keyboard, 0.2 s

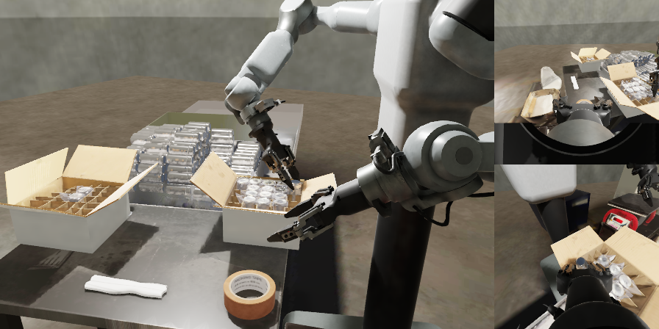R 132 437 965, 49 73 -48, -69 -1 -73, 32. L 57 348 590, -76 56 33, 40 1 91, 89. Camera 553, 0 36 93, 100 0 0

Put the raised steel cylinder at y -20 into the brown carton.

R> f5 x32
